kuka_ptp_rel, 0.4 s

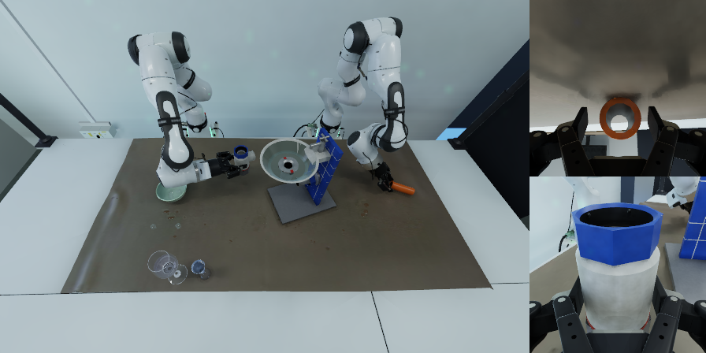R joints -6 18 12 -121 65 89 -141, 422 -109 141, -45 87 -20, 89 46 0, 66. L joints -34 3 41 -146 92 143 42, 477 615 20, 29 71 -64, -92 39 0, 69. Camera 1044 -33 878, -59 3 -81, 2 100 2

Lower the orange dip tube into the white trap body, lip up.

R: GRIP(26.4)
L: PTP_REL {A1 0.28, A2 0.08, A3 -0.20, A4 0.06, A5 0.13, A6 0.13, A7 -0.16}
L: GRIP(64.4)
